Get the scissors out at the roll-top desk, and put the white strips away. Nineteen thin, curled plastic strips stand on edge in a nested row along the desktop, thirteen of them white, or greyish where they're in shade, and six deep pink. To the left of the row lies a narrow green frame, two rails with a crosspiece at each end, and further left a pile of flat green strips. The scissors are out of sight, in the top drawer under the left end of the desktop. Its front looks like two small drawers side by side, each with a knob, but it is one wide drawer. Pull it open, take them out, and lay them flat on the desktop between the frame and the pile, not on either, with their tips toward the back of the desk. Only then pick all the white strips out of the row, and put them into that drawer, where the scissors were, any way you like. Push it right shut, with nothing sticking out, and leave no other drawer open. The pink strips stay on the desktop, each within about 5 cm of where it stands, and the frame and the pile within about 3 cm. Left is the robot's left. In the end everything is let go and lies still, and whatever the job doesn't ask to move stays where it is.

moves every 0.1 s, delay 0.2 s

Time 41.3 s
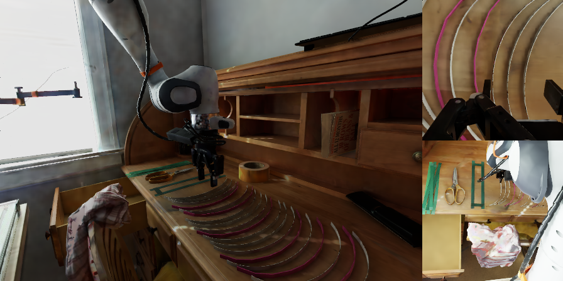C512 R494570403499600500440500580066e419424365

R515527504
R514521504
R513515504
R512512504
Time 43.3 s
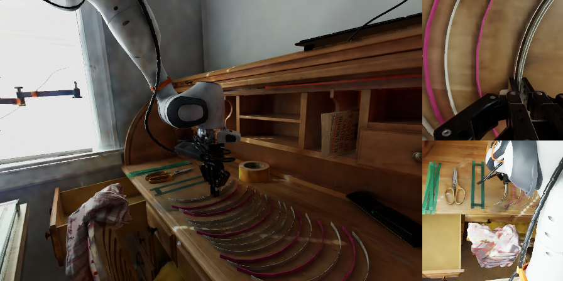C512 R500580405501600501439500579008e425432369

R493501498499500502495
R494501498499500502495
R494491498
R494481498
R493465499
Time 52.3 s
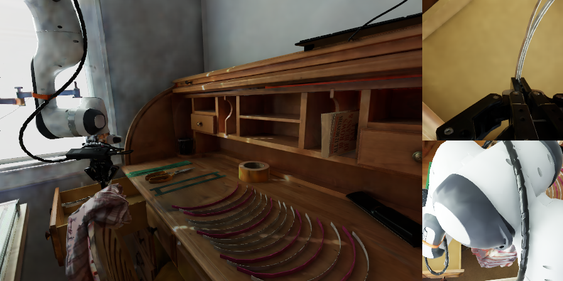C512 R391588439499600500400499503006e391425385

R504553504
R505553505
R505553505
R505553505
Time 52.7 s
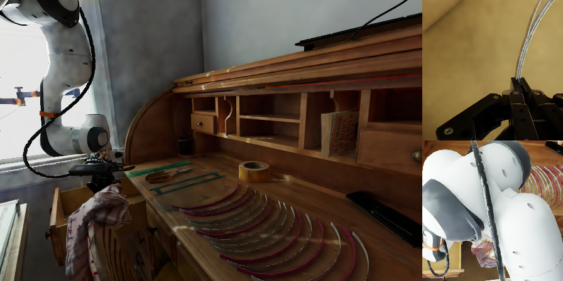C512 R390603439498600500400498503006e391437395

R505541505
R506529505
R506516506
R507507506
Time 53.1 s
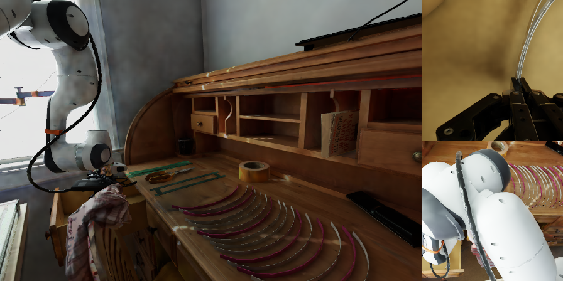C512 R390617439498600499400498503006e391449402

R507501505
R506499504
R506498502500500498514
R506498501500500498512
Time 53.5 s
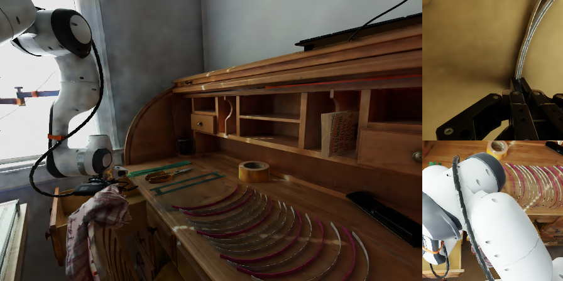C512 R390620440498600500400498503006e391453403

R505498501500500498511
R503497500
R501476500500501499500
R500454500500503500500
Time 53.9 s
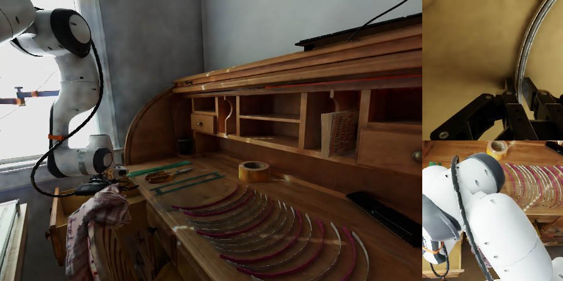C512 R392620440499600500400499503017e390452403

R500432499500505500500
R500416493499506500500
R498430487497504501500
R496428483496504502500
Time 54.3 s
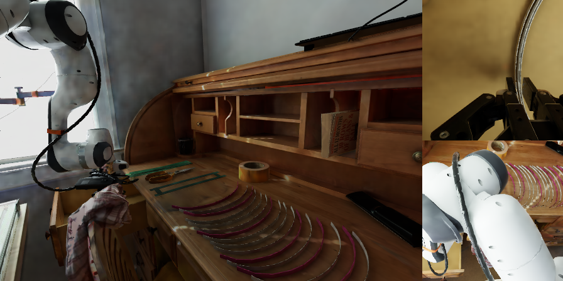C512 R392612444501600503400501505017e389447401

R496427481496505502500
R500422483497506502500
R504416485497506502500
R519418488497506502500
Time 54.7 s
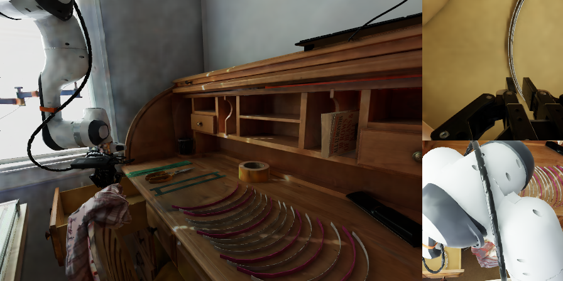C512 R392593445501600502400501509017e388431390

R532423491497506502500
R528446490498503501500
R518468487
R504486485497499502500
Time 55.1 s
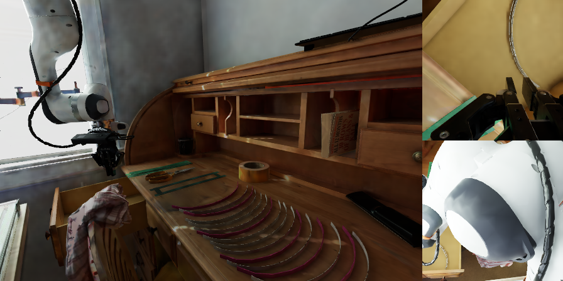C512 R397572447501600502401501517017e389418377

R496496484497498503500
R495498486497498503500
R497498487497498502500
R500496490498498501500
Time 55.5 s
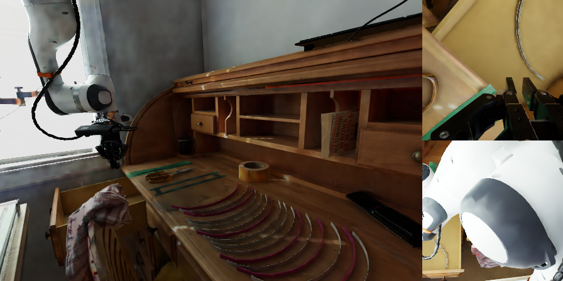C512 R401567446502600502402501518017e389414372

R501495493
R501495496
R500496498
hold
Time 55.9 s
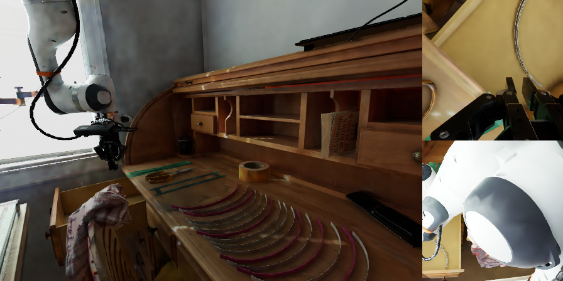C512 R400567443500600500401500516017e390414371

hold
hold
R500502501
R500502502
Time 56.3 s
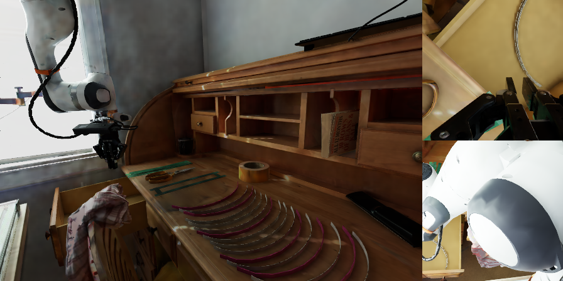C512 R400566443500600500401500516017e389413369

R500502502
R500502502
R500502502
R500502502
R500502502
R500502502
R500502502
R500502502
R500502502
R500502502
R500501502
R500501502
R501500502
R501500502
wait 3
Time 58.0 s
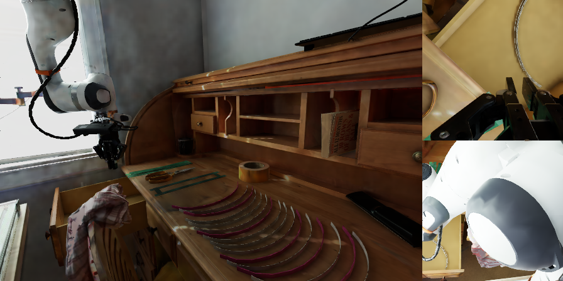C512 R400566443500600500401500516017e390413370

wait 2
R509500500500502500500e504501500
R535501500500507500500e512503501
R573501497500514501500e526507500
R616502487500521501500e542511497
R653504470499526501500e557515493
R619505472499519502500e546513494
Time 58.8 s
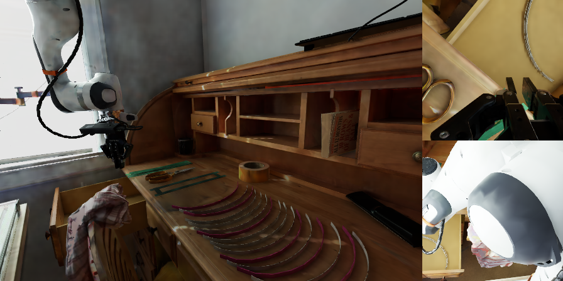C512 R415566443501600501404501528017e395414369

R629506455499521502500e550516488
R633505437499524503500e553518482
R599503450499518503500e540514485
R611503429500520503500e545516476
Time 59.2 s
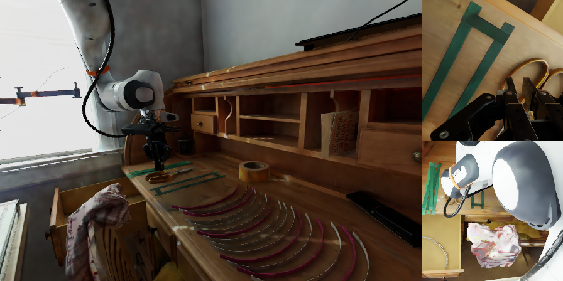C512 R453566433502600501413501549017e407417367

R609503413500522503500e545517471
R579503433500516503500e534513477
R577502424500516502500e534513473
R562502430501514502500e528512474
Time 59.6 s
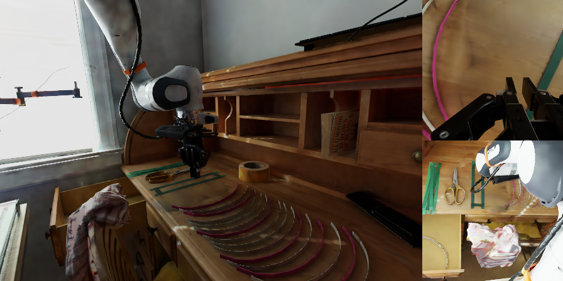C512 R488567410502600500427502568017e419421360

R547501444501511502500e522510478
R528501465501506503500e515507485
R512500486501502503500
R501500501501499503500
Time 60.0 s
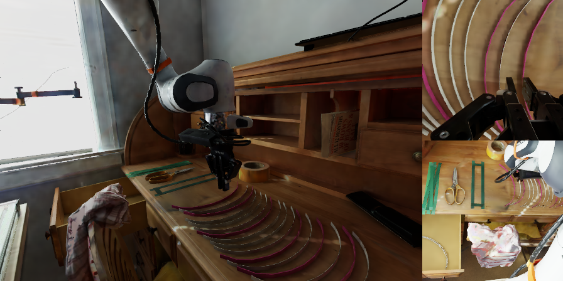C512 R508567389502600499439502579017e427424354

R497499506501498503500
R496499505501498502500
R498499502
hold
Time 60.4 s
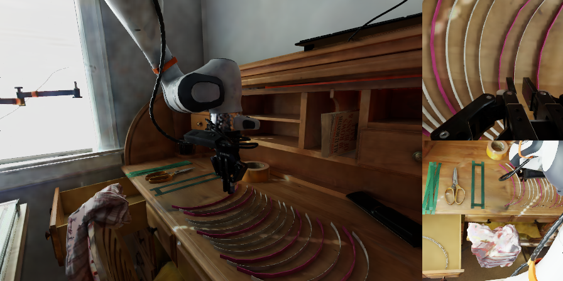C512 R510568387501600499440501580017e429425352

R500499498
R500499498
R501499498
hold
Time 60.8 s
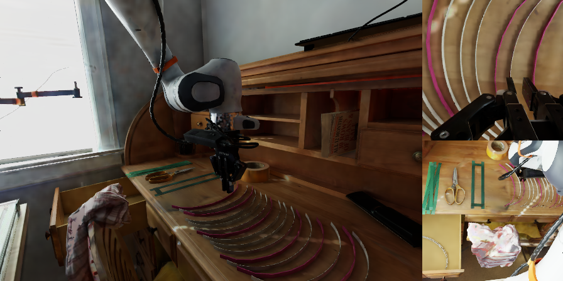C512 R509568387500600499439501579017e429425352

hold
hold
hold
hold
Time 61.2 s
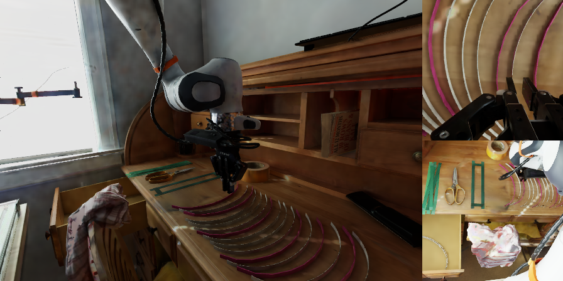C512 R510568387500600500439500579017e429425352

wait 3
R500508500
R500516501500499500500
R500523502
R502527502
R504525503
R506522503
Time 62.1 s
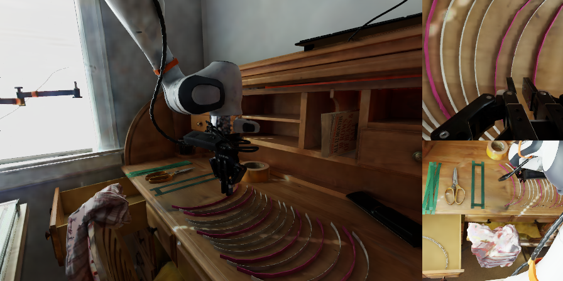C512 R508570387499600499438500579017e430426352

R507519503
R507514503
R507511502
R507510502
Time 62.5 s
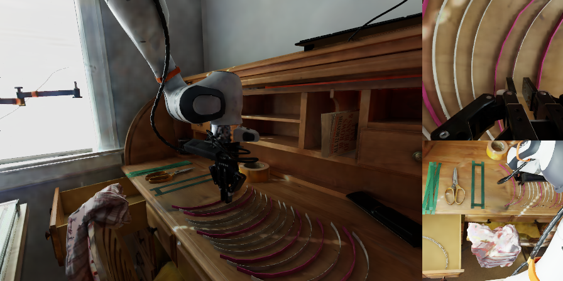C512 R508576387498600499438499579017e432429354

R506509502
R506509502
R506509502
R506509502
